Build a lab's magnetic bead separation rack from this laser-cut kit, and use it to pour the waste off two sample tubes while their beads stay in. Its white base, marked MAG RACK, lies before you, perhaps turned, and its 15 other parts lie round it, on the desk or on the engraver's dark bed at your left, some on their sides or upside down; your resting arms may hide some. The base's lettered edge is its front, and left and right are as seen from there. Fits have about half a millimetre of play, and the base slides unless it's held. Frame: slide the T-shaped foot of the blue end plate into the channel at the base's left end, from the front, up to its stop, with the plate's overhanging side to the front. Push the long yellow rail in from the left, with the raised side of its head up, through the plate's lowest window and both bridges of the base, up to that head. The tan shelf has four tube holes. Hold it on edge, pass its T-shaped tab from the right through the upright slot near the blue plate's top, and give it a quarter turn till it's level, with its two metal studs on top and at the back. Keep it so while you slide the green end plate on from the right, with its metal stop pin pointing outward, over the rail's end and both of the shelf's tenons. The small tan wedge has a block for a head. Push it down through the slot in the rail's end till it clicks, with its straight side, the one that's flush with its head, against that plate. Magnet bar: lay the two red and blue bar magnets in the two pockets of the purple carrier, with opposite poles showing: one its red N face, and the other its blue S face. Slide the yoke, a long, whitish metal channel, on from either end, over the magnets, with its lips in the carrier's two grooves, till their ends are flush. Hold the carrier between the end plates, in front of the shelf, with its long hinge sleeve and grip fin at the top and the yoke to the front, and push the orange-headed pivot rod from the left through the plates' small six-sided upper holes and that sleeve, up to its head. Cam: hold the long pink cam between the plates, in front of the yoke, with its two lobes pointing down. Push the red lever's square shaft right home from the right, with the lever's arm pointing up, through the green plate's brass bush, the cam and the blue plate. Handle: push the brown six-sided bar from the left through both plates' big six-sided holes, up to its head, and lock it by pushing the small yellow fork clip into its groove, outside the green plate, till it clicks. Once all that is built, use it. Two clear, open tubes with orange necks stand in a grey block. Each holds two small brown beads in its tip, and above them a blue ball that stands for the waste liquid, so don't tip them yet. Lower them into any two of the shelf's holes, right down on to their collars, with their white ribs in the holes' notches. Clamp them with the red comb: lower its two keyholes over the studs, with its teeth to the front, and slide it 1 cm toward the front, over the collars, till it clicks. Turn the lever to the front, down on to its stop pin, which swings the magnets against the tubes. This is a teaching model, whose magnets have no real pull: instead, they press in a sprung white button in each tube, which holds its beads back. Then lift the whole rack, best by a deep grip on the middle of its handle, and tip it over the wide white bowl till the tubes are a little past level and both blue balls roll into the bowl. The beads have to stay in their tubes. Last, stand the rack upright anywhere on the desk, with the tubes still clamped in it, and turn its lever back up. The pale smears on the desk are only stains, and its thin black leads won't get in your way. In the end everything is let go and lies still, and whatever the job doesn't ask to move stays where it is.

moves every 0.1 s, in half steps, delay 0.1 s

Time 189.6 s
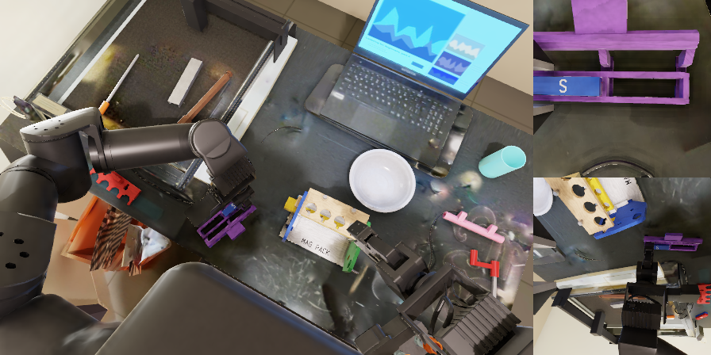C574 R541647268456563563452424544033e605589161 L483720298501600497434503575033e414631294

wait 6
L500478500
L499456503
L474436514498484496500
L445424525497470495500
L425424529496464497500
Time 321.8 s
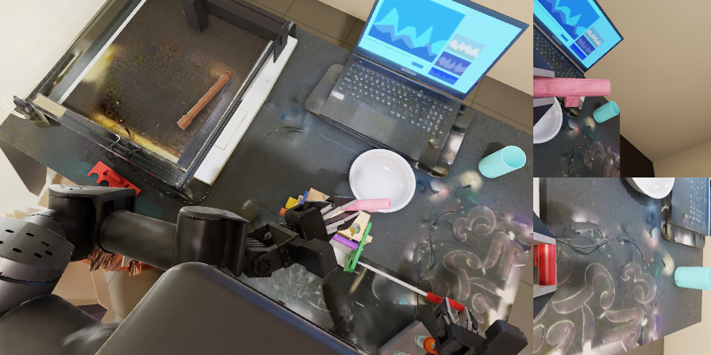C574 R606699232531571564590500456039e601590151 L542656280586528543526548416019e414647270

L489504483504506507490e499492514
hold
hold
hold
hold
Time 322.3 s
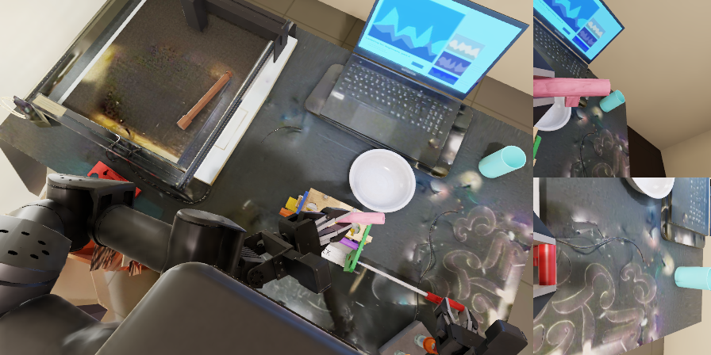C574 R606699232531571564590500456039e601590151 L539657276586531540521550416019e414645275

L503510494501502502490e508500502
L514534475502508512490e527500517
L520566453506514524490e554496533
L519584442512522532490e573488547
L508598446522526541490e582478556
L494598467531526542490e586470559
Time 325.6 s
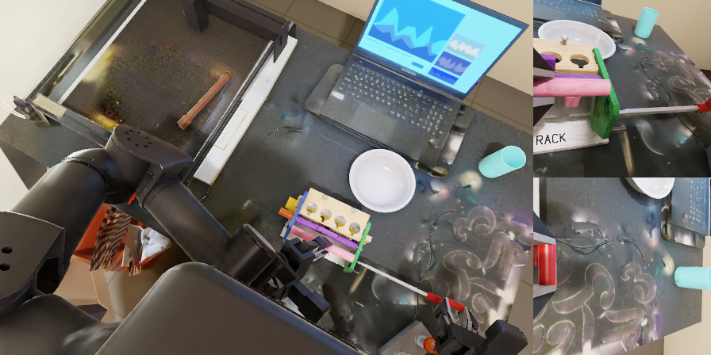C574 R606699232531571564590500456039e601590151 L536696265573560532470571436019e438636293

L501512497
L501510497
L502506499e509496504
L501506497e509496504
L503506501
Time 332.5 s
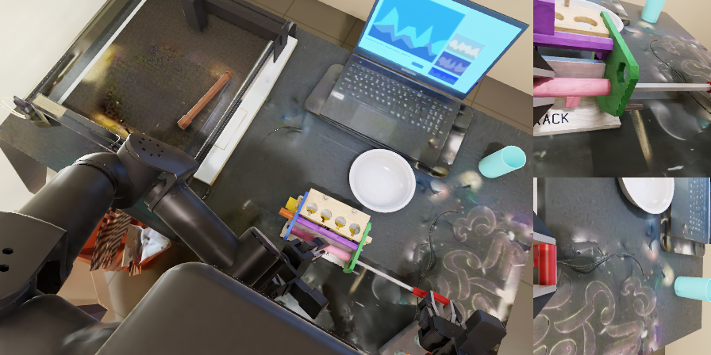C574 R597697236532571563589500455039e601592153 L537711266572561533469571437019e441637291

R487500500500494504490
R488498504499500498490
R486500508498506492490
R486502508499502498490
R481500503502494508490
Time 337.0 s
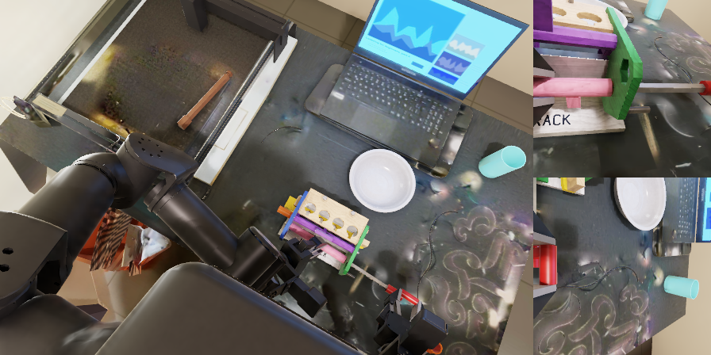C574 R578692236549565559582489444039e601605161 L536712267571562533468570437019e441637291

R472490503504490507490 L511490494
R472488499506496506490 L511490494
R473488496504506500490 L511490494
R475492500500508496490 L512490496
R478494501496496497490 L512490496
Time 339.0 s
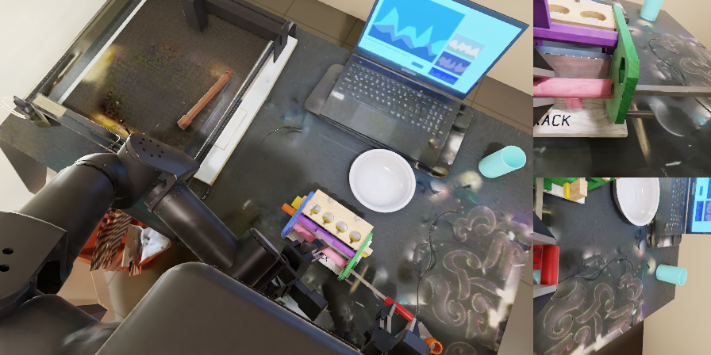C574 R571686229557560557577484439039e599608157 L537711265572562532468570436019e441638291

R488496495497494499490 L502500508
R490496494501488506490 L502500508
R491498496503492505490 L502500508
R486500503503496505475 L503498505
R480500509503494505491 L504498500
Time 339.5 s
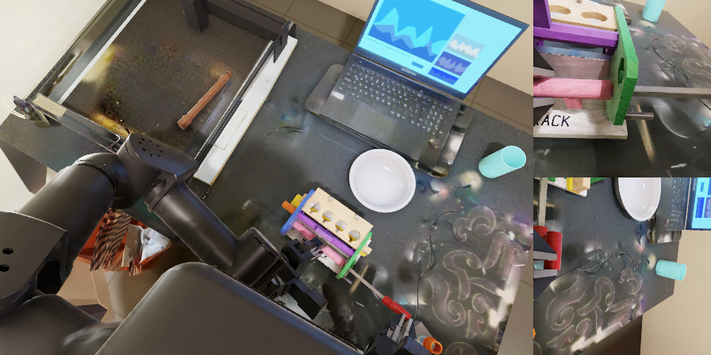C574 R571685227557559557578483440005e599607156 L536711266571562533468571437020e441638291

R496500500 L504496500
R500500500 L504496500
L504496500
L504496500
L504496500
L503496501
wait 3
L503498501501496502490
L501500502502492504490
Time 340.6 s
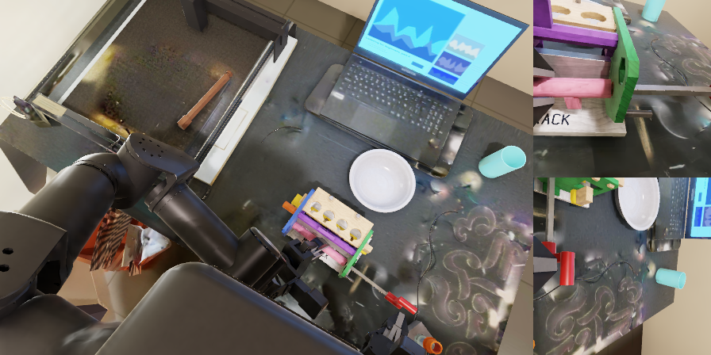C574 R570685228555560559580485441000e599607156 L537711266571562533468571437019e441638290

L504500503505490504490
L504500503505490504490
L505498504505490504490
L505500504506490506490
L506500503506490508490
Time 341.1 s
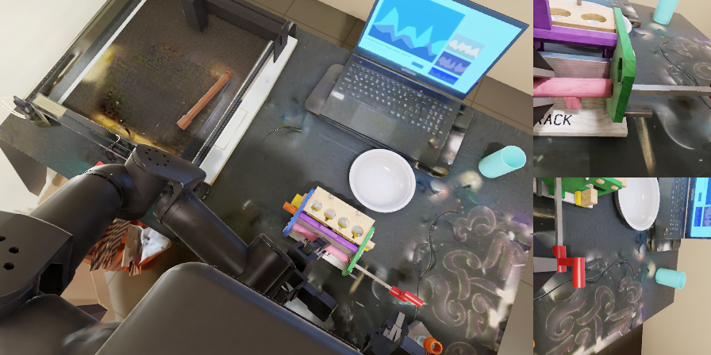C574 R570685228555560559580485441000e599607156 L538710267566563541471571436019e444641286

L506500503506490508490
L506500503506490508490
L506500503505490509490
L505502502504492507490
L504502500505496504490
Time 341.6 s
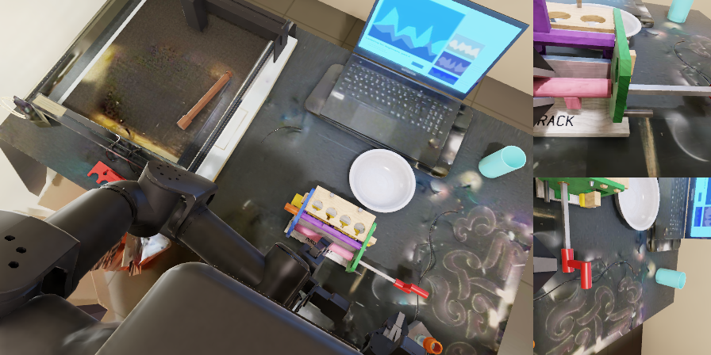C574 R570685228555560559580485441000e599607156 L540710268558565549471572437019e450644279

L499504498
L500504500502500504490
hold
hold
hold
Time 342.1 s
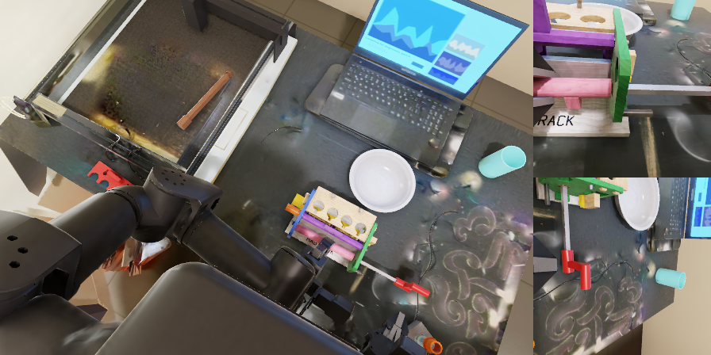C574 R570685228555560559580485441000e599605156 L540711267555566551470573438019e452645277

hold
R514462509506486499534
R529424516511470499534
R544406515512468496526
R544404515512468496508
R543404518512468496500
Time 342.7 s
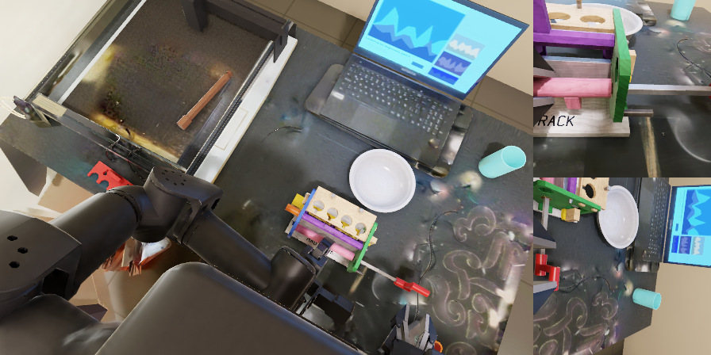C574 R573673231542556571589489456032e600589149 L540711267555566551470573438019e452645277

R547404516513468495500
R547404516513468495500
R546404514512468493500
R543404518512466493500
R547408516512468493500e463422504
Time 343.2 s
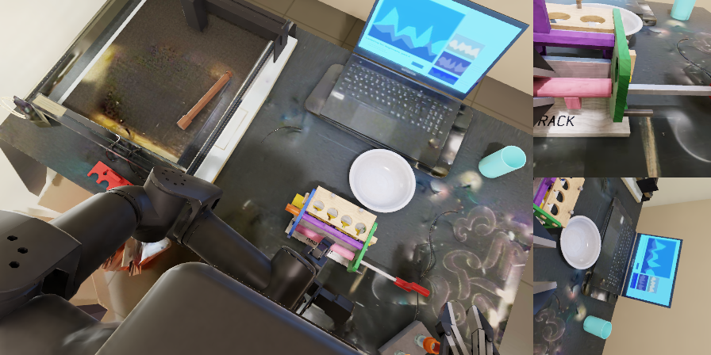C574 R583646236513545588599492489033e589557139 L540711267555566551470573438019e452645277

R532444510506482494500e482456509
R513488500
R501502497
hold
hold
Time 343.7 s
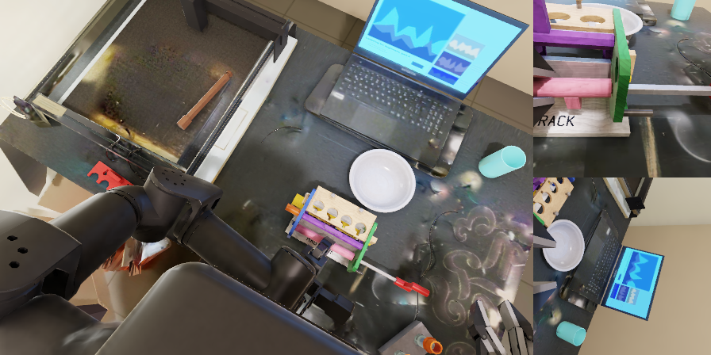C574 R588636238504542591599489500033e585548139 L540711267555566551470573438019e452645277

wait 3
R500504500500498500500e504506500
R497512504500490500500e511512503
R493522508500480496500e521522509
R493530513499470494500e527530513
R493540513497462495500e534538516
R498550513495458491500e536546521
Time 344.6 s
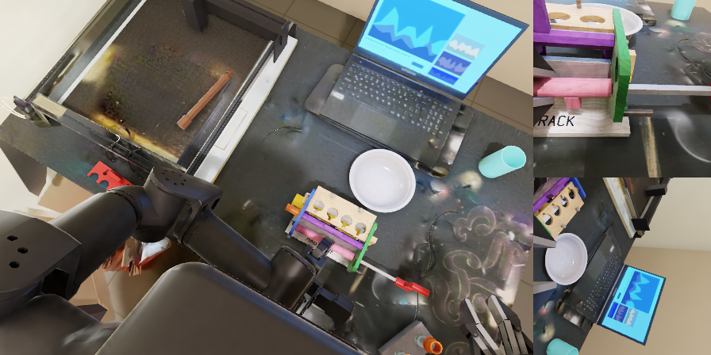C574 R585641240489543590598487518033e589553141 L540711267555566551470573438019e452645277

R500558513494456489500e538554525
R506564511493454490500e538562525
R515568508492454489500e535570527
R526572507489456488500e531574529
R536574504487458489500e528578531
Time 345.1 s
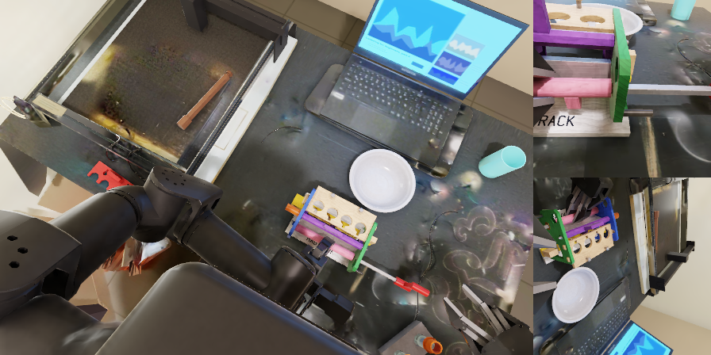C574 R585658241457551574579483559033e598568147 L540711267555566551470573438019e452645277

R543574500487464489500e522580529
R547574495485470490500e515578528
R550570492485476492500e510576527
R550562492485482492500e504572525
R548558488484486495500e501568522
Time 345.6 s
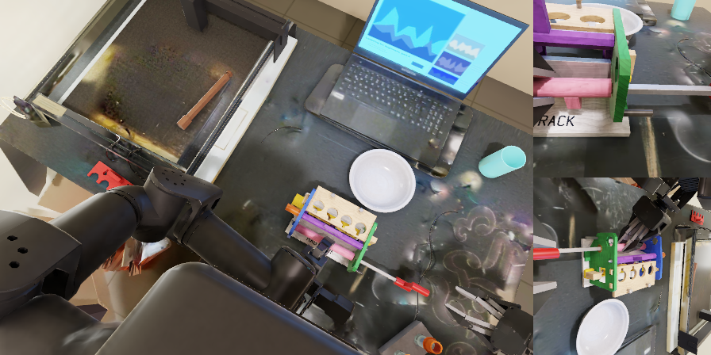C574 R596677238442565549556488582033e602588154 L540711267555566551470573438019e452645277

R542554480483490498500e496564518
R533550476485494501500e494556514
R525540480488498502500e493544513
R518528486491498500500e494532510
R511516492e496518505
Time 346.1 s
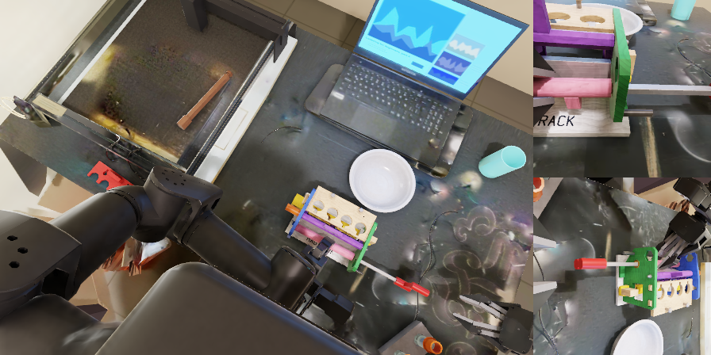C574 R604688232439571535548499587033e602601158 L540711267555566551470573438019e452645277

R505508497e498508501
hold
hold
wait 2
R472536515498500501500e495524507
R419598543e481568524
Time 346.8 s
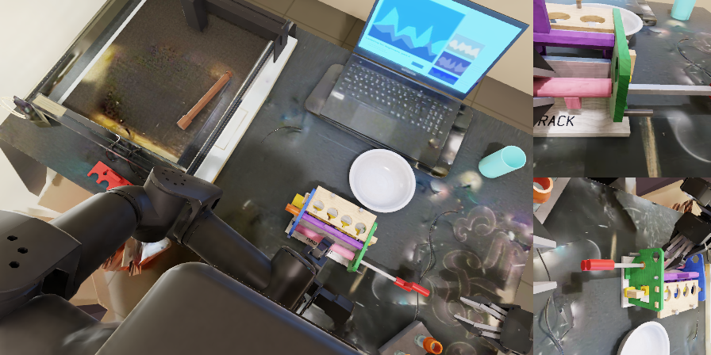C574 R605691232439572533548501588033e601604159 L540711267555566551470573438019e452645277

R399606554e476578527
R435552532e485542515
R486508512
R503496505
hold
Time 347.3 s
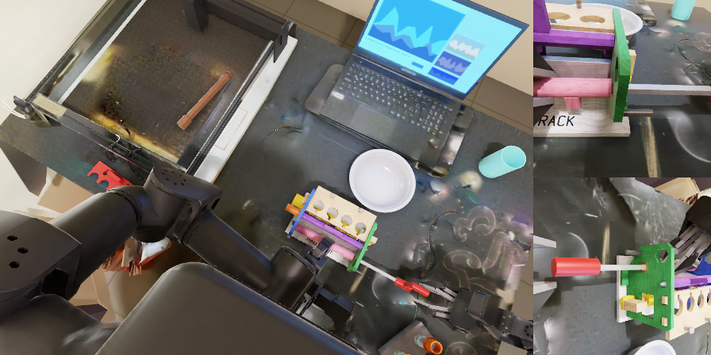C574 R591706238438572532548502588033e598614163 L540711267555566551470573438019e452645277

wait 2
R498500505
R495502507501502497500
R490504507
R490504503501500497500
R492504502
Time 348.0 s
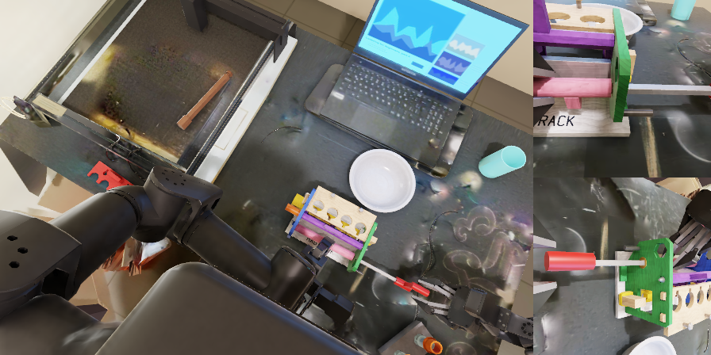C574 R591706240440572534549500587033e598614163 L540711267555566551470573438019e452645277

R494506501
R494508501
R492510502
R494510501
R494510501
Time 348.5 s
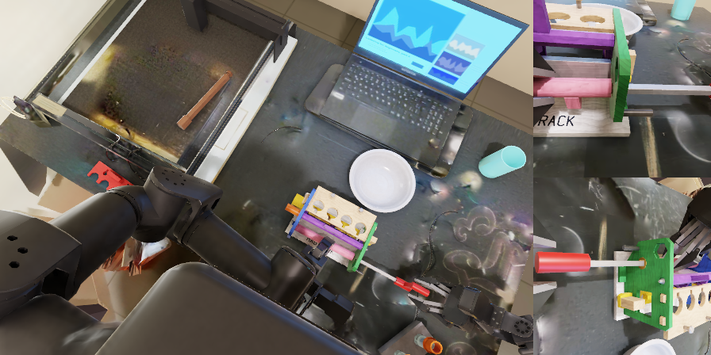C574 R589708241440573534549500587033e598615163 L540711267555566551470573438019e452645277

R495510503
R493510504
R493508504
R495508503
R495508503
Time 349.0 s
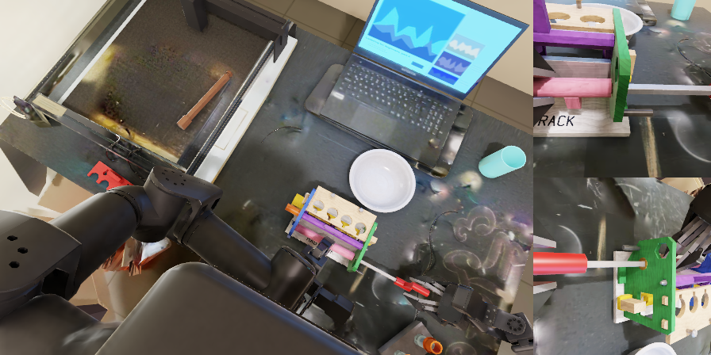C574 R587710241440573534549500587033e597616164 L540711267555566551470573438019e452645277

R496508505
R497504504500500500467
R500502500500500500467
R502502499500500500479
R502502499500500500483
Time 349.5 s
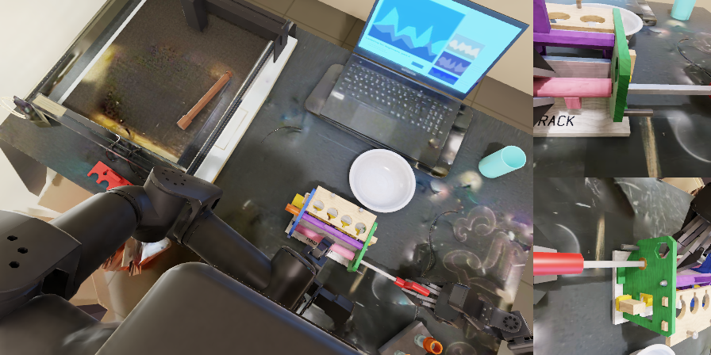C574 R586711242440573534549500587018e597617164 L540711267555566551470573438019e452645277

R502502499500500500483
R502502499500500500483
hold
hold
hold
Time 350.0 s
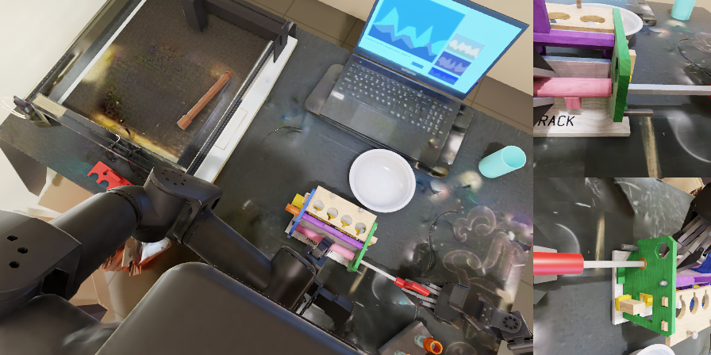C574 R586711242440572534549499587018e596618164 L540711267555566551470573439019e452645277

hold
R497502499
R496506500501502502490 L501500497501500502490
R493508499502502504490
R491506500 L503500496501502502490
R490502503
R488500504 L503500496
R487500505 L503500496e510490510
